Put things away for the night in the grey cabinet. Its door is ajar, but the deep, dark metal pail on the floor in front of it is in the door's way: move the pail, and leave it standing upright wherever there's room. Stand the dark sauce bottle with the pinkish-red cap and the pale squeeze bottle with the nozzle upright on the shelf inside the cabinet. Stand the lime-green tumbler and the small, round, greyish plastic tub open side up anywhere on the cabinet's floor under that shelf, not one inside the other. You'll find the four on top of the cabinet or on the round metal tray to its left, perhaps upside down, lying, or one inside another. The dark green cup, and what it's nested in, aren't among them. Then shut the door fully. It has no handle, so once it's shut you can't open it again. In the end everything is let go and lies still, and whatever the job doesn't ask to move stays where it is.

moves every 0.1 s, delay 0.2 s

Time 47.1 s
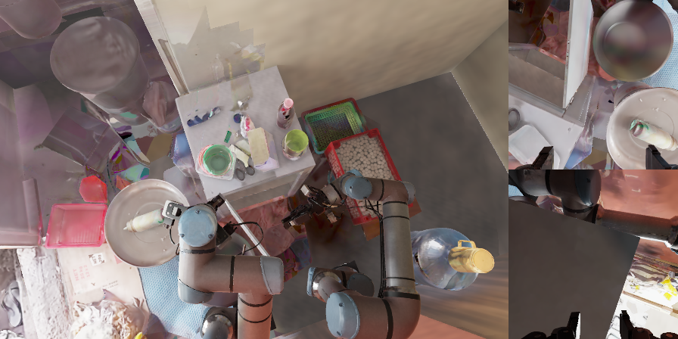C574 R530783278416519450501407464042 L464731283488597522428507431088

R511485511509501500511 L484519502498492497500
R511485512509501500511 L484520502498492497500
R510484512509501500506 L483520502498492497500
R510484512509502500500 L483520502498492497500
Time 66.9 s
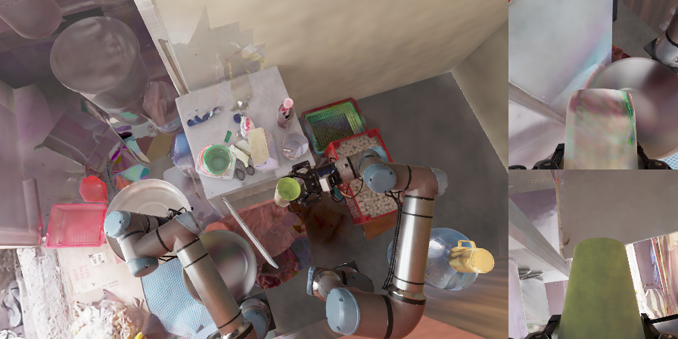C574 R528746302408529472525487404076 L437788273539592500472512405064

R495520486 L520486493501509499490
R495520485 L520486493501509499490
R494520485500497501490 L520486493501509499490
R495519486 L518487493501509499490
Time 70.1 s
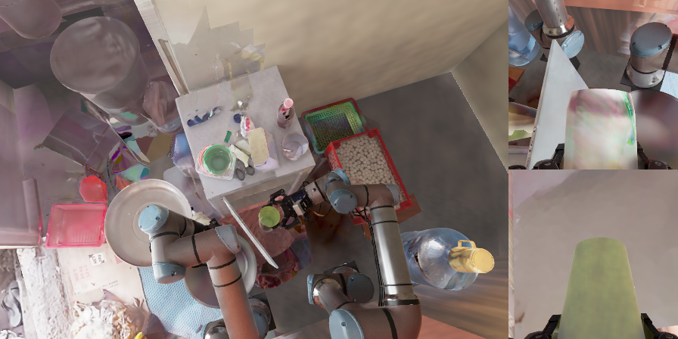C574 R514785284414530458538482409076 L471767262544589485428524435064

R491523500501501497490 L519491499502509498490
R491524500501501497490 L518491499502509498490
R491524500501501497490 L518491499502509498490
R493520500501501497490 L516492499502508498490
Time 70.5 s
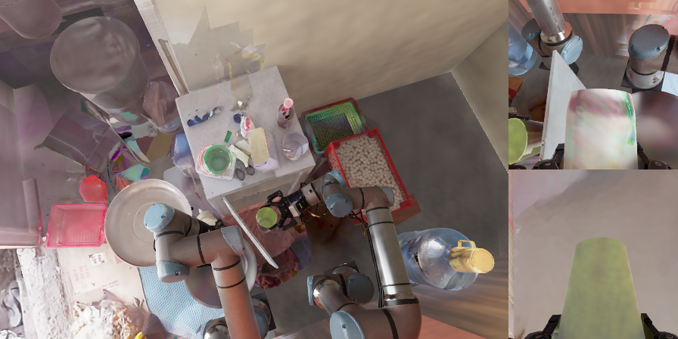C574 R512791283415533458538481409076 L476765262544588483423527442064

R493521501501502497490 L516492500502508498490
R494521501501502497490 L517492502503508498490
R494522502501503496490 L518492503503509498490
R493523502501503496490 L519492503504509498490
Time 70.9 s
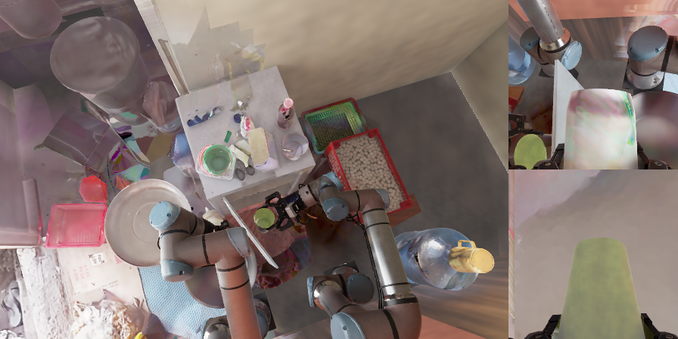C574 R510796283416535459536481409076 L480764262544588482420529447064

R493523503501504496490 L520492503504510498490
R493524503501504496490 L520491503504510498490
R494520502501503497490 L517493503503509498490
R495520503501504497490 L518493504504509498490
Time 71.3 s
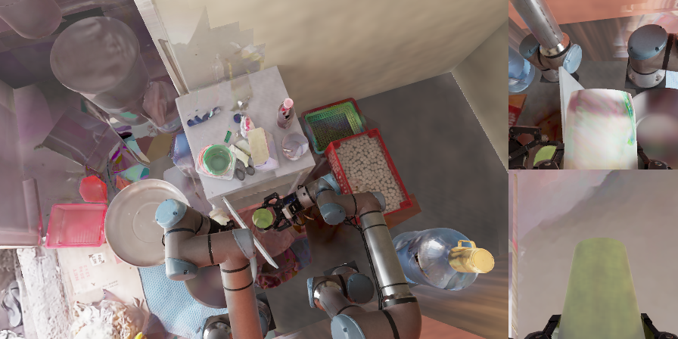C574 R509802284416538461533480408076 L484762262544588481417532455064

R495520504501505497490 L518493506504509497490
R495521505501506497490 L520493507505510497490
R495522505501507497490 L521492508506510497490
R495523505501507497490 L522492509507511497490
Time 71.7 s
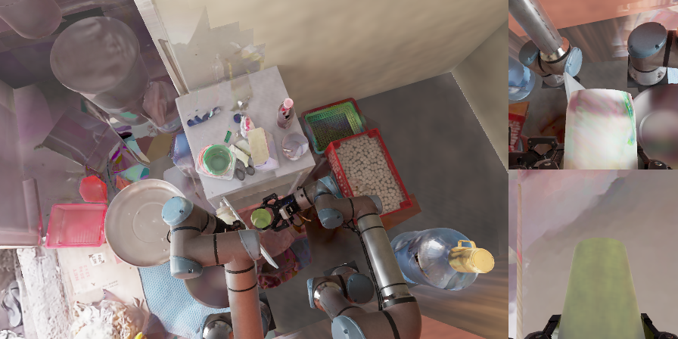C574 R507807285416541464530479407076 L489760263544588480414535462064

R496519504501506497490 L519493507506509497490
R497519505501506497490 L519493509506509497490
R497518505501506497490 L519494510506509497490
R498519506501506497490 L520494511507509497490
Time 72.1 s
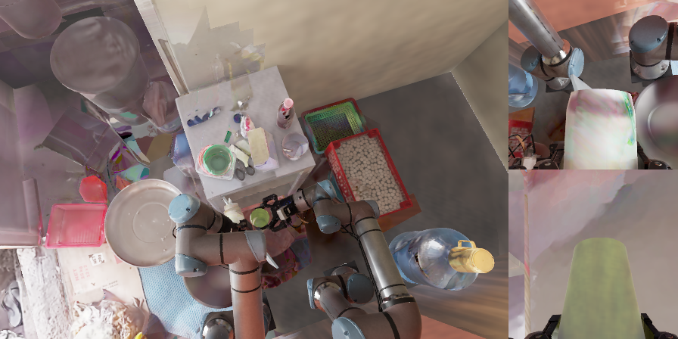C574 R506812286415543469524479405076 L493758265545587481412538471064

R498520506502506498490 L520494512507509497490
R498520506502507498490 L521494513508510497490
R498517505501506498490 L518495511507508497490
R498517505501506498490 L518495511507508497490
